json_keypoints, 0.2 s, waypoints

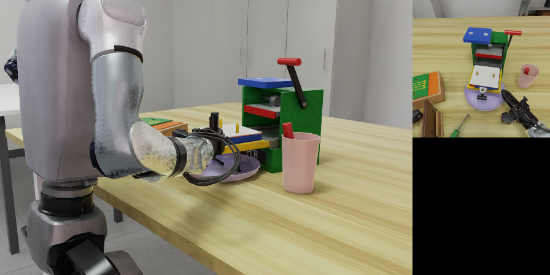R 266 -51 109, 82 57 0, 1 -1 -100, 8. L 248 344 73, 96 28 -2, 2 0 100, 23. Camera -265 -676 291, 61 76 -22, 78 -62 0
{"right": {"points": [167.2, -118.8, 108.6, 266.0, -50.8, 123.1, 266.3, -51.1, 95.3]}, "left": {"points": [132.4, 311.2, 75.2, 248.1, 344.6, 94.4, 247.3, 344.4, 51.4]}}

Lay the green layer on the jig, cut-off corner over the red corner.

{"right": {"points": [167.0, -118.8, 108.6, 265.8, -50.8, 123.1, 266.1, -51.0, 95.4]}, "left": {"points": [135.7, 311.7, 77.4, 250.8, 346.3, 94.3, 250.5, 345.9, 57.5]}}
